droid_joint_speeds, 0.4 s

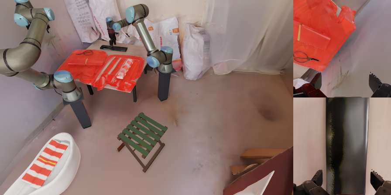R joints 107 -49 79 -121 -90 -35, 641 -107 452, 0 0 -100, -80 60 0, 87. L joints 72 -126 113 -103 -82 -15, 374 509 835, 46 0 -89, -1 100 0, 88. Camera -1121 272 1372, 63 -29 -72, -42 -91 -1

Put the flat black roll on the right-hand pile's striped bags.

[0.00, 0.03, 0.02, -0.04, 0.00, 0.00, 0.00, 0.00, 0.00, 0.00, 0.00, 0.00, 0.00, 0.00]
